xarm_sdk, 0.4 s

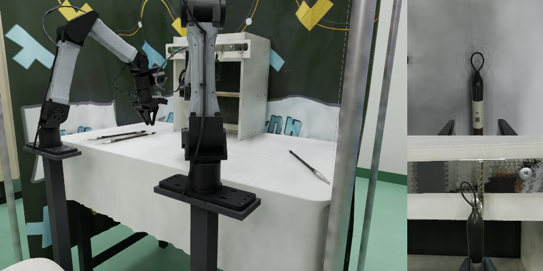R 424 -52 287, 93 14 35, 15 -99 -1, 6. L 377 234 55, 21 -1 -98, -1 -100 1, 25. Camera -443 -601 237, 81 55 -20, 57 -82 1
right.set_servo_cartesian([423.8, -52.0, 287.0, -1.0, -69.3, -170.6])
right.set_gripper_position(55)
left.set_servo_cartesian([376.5, 233.6, 54.7, 179.5, -11.9, -0.3])
left.set_gripper_position(213)

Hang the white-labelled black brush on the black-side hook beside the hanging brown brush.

right.set_servo_cartesian([424.8, -51.5, 284.0, -0.4, -70.1, -171.1])
right.set_gripper_position(0)
left.set_servo_cartesian([376.3, 233.7, 54.7, 179.5, -11.9, -0.3])
left.set_gripper_position(210)
